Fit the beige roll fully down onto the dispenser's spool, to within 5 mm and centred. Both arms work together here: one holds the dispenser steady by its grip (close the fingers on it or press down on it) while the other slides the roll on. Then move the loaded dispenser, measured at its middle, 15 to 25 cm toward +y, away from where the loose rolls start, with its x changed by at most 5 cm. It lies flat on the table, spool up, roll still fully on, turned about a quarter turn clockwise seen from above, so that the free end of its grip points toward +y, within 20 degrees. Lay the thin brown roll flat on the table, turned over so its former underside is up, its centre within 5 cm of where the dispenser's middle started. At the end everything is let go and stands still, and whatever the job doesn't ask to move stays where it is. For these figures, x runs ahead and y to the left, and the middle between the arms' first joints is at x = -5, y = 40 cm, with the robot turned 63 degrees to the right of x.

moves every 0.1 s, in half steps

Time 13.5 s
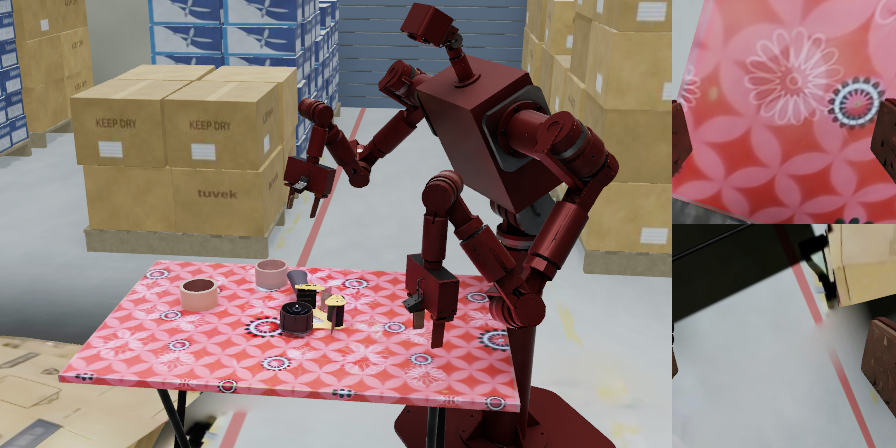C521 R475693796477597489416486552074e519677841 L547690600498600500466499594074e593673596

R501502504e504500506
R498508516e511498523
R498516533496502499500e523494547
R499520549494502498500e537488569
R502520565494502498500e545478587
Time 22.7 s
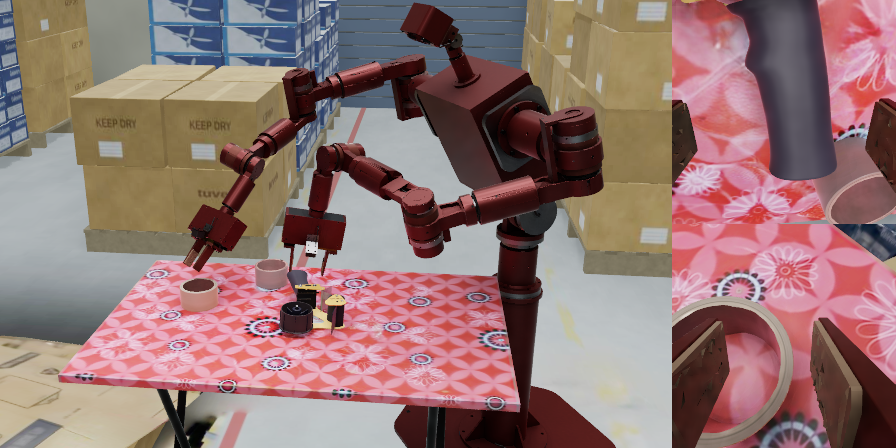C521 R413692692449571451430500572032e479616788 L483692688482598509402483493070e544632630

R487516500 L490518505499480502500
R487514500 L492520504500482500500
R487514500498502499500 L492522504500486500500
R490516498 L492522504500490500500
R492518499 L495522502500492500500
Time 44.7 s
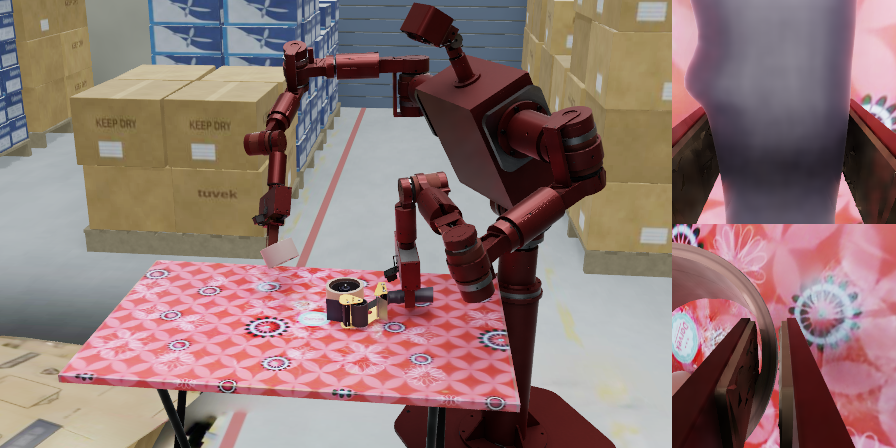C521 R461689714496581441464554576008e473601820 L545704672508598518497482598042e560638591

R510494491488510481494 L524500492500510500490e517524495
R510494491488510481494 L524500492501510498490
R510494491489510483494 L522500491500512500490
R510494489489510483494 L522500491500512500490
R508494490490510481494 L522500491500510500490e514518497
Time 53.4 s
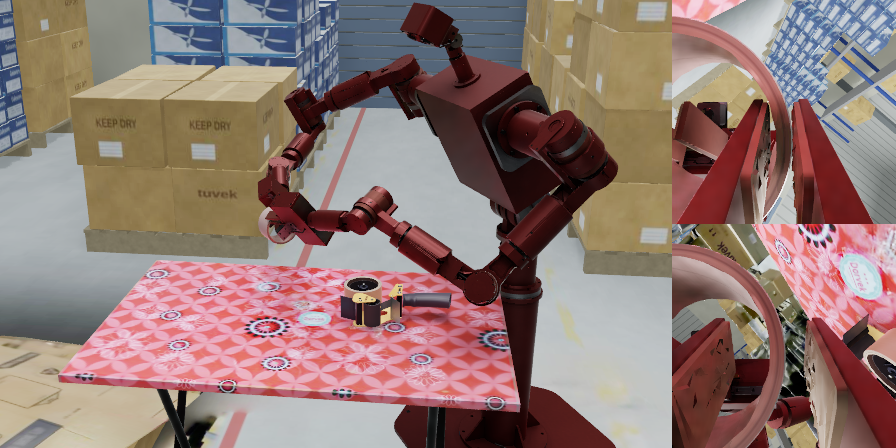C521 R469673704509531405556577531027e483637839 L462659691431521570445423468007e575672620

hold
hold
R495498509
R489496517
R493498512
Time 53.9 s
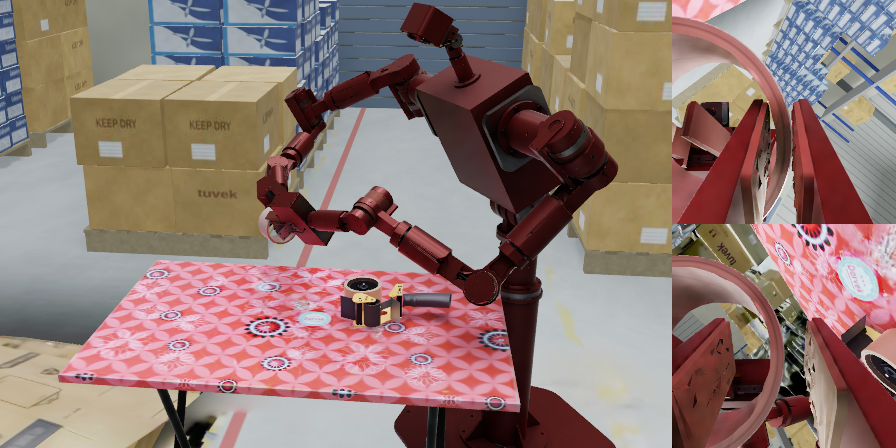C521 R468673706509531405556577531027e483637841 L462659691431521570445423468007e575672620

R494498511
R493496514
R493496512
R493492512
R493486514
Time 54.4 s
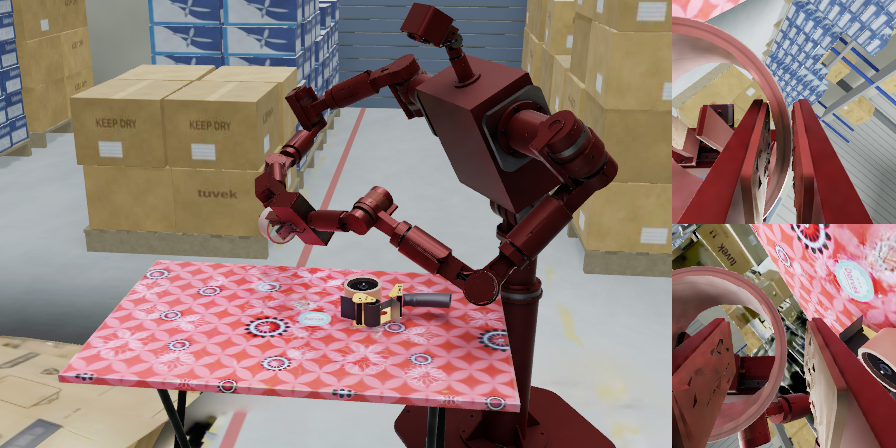C521 R467671710509532406556577531027e484635843 L462659691431521570445423468007e575672620

R493484514
R491482514
R490482516
R490482516
R495490509
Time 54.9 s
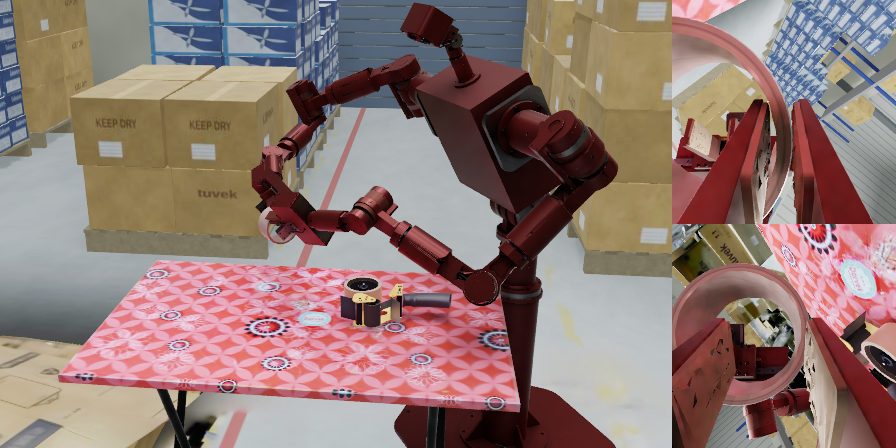C521 R464667713509532406556577531027e484632846 L462659691431521570445423468007e575672620

hold
hold
hold
L505506508493504502494e496496499
L517522530475514506494e485488501
L530542551452526510494e471478502
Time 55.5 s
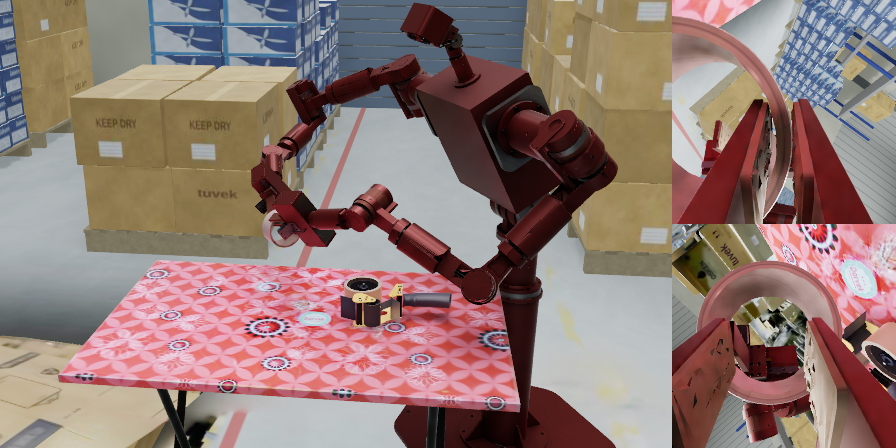C521 R464667713509531406556577531027e484632847 L465663695436529571445418484007e572670620

L543562556433538514494e460468505
L553578547417548517494e453460506
L557588525408554518494e448452509
L556586493404556518494e450450509
L549576460402556518494e453448513
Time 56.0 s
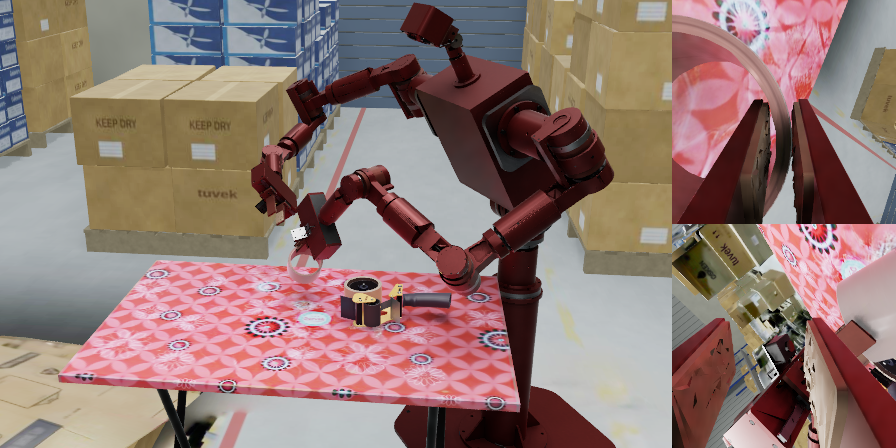C521 R464667713509531406556577531027e484632847 L480686701460576552474436573007e560659622

L539558435406554513494e455448513
L526536422414548509494e461450513
L517518423428540506494e468456512
L511504436446528502494e478468509
L504500459468514501494e487480506
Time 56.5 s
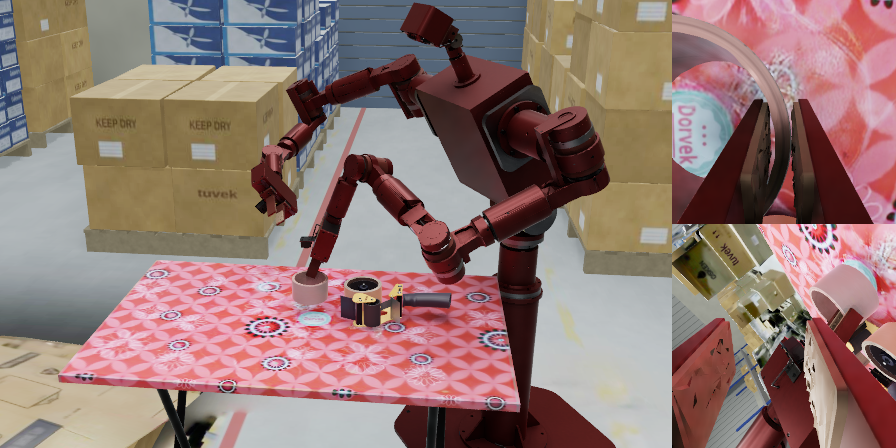C521 R464667713509531406556577531027e484632847 L486693683466594507511496599007e552648624

L500498487489504500494e495492502
hold
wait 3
L500508500
L500516500
L498518499
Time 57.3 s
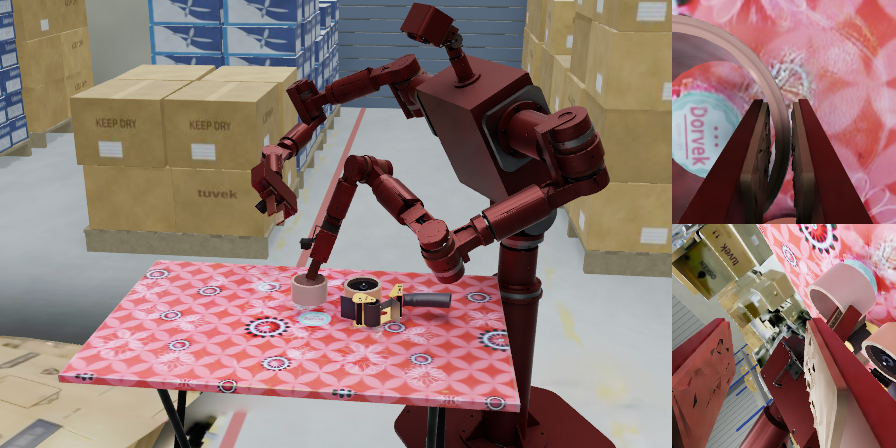C521 R464667713509531406556577531027e484632847 L486695683466594505512499599007e552648625

L501520498
L500520500499502502494e499496491
L500520500e498494489
L498518499
L500518500
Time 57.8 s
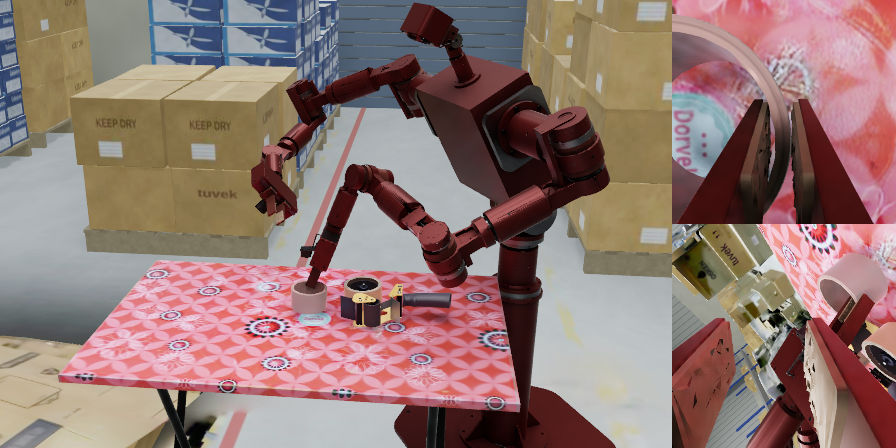C521 R464667713509531406556577531027e484632847 L486700683465594505513500599007e552648623

L500514500
L500512500
L500506500500500500530
L500502500500500500530
L500500500500500500511
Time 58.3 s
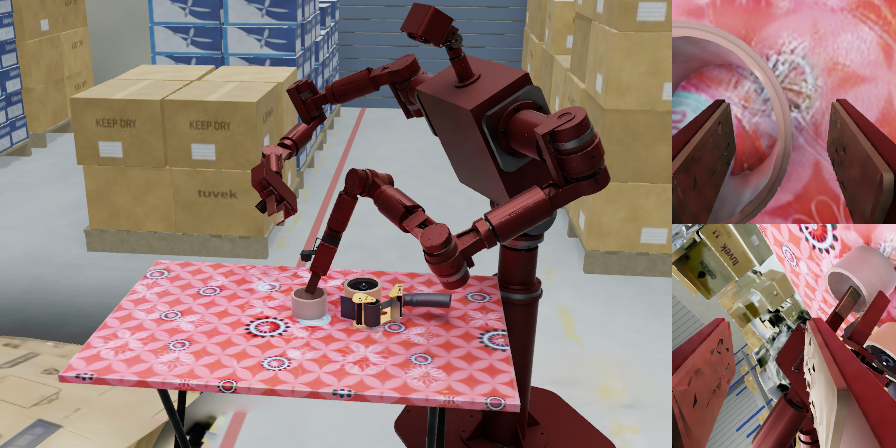C521 R464667713509531405556577531027e484632847 L486702683465594505513500599037e553649623

Le495492496
hold
hold
L500490500
L500480500
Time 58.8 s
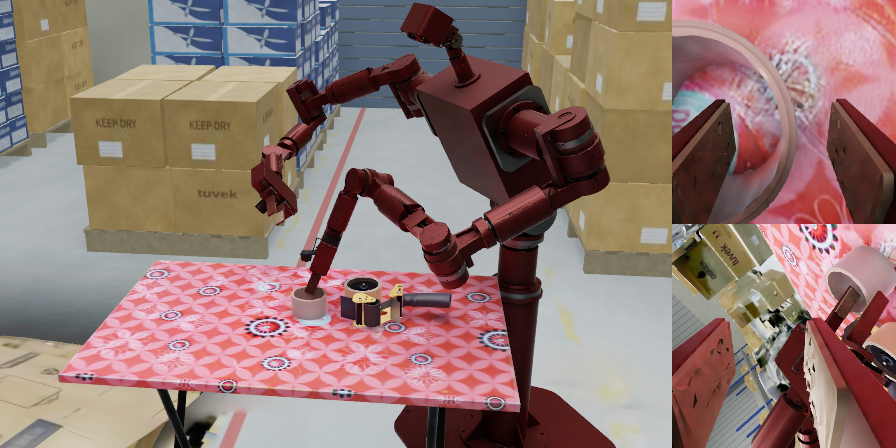C521 R464667713509531405556577531027e484632847 L486701682465594504513500599037e552648623

L500476500
L500476500
L500476500
L500476500
L500476500e486472493
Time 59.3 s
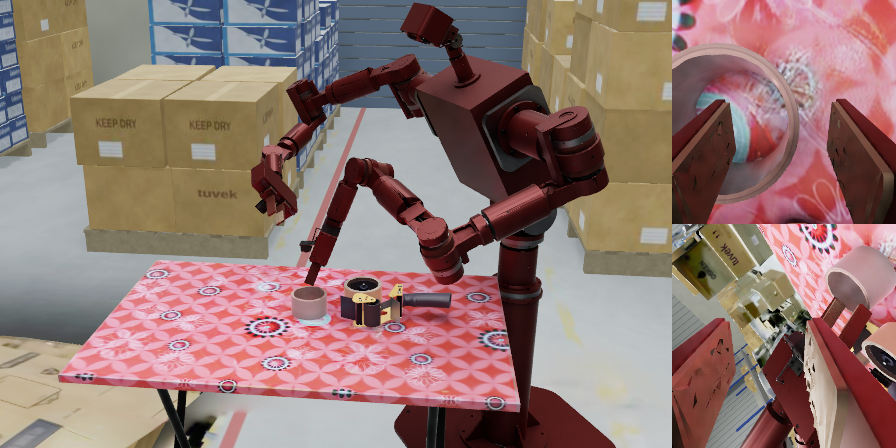C521 R464667713509531405556577531027e484632847 L486694682466594504513500599037e551645622

L500476500e486470493
L499474502
L500476500
L500488500
hold
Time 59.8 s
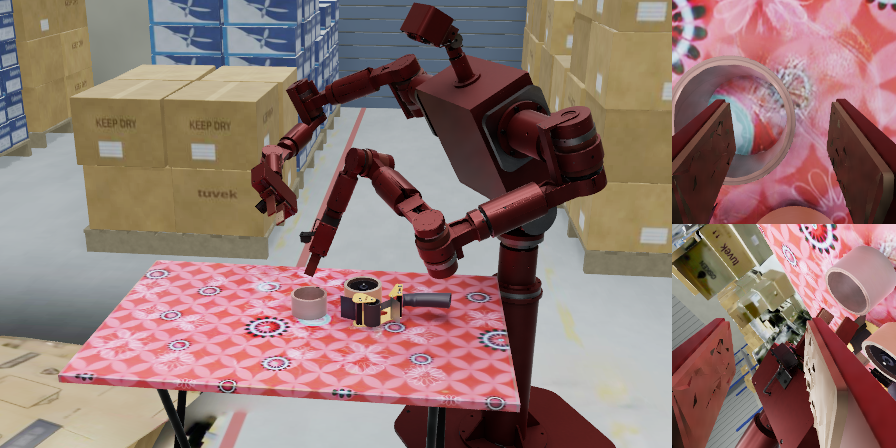C521 R464667713509531405556577531027e484632847 L486690682465594504513500599037e549641621

hold
hold
hold
hold
hold
hold
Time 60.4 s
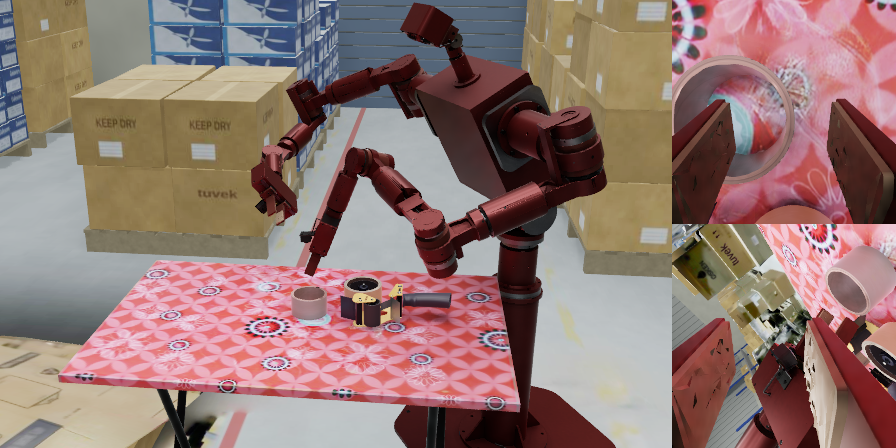C521 R464667713509531405556577531027e484632847 L486690682465594504513500599037e548641621

hold
hold
hold
hold
hold
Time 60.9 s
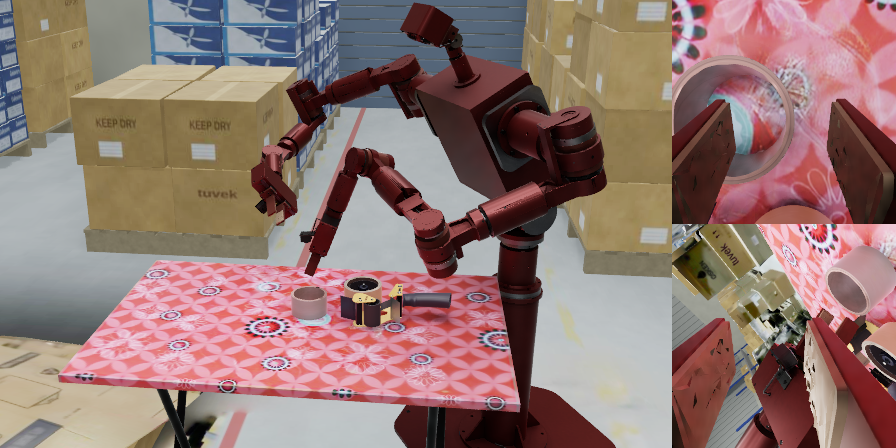C521 R464667713509531405556577531027e484632847 L486690682465594504513500599037e548641621

hold
hold
hold
hold
hold
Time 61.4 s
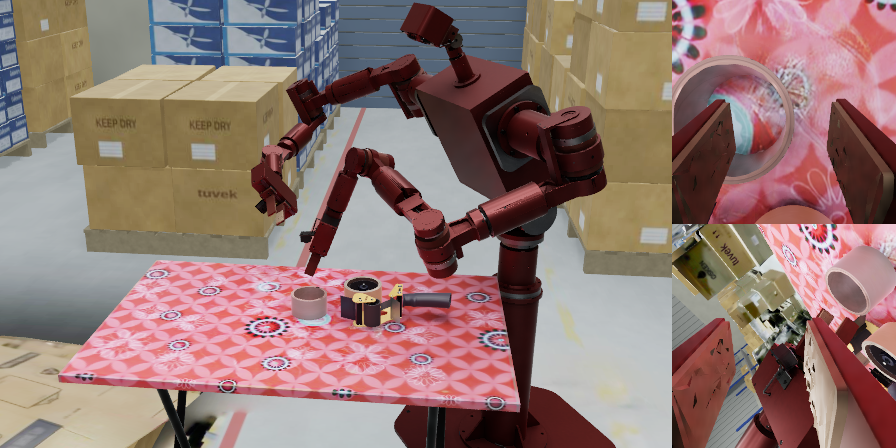C521 R464667713509531405556577531027e484632847 L486690682465594504513500599037e548641621

done
